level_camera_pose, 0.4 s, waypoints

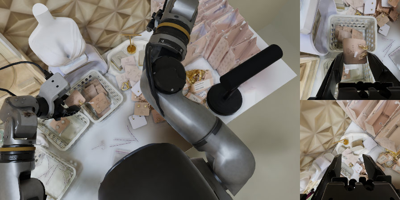R 18 541 399, -23 87 43, 89 37 -28, 44. L -225 622 220, 41 82 39, 73 -4 -69, 46. Camera 743, 0 94 34, 100 0 0
R504635350477587543589537472044 L444656305541582539573496431046

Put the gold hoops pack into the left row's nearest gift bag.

R492641347460584536587548486044 L442656302545581537574489434043
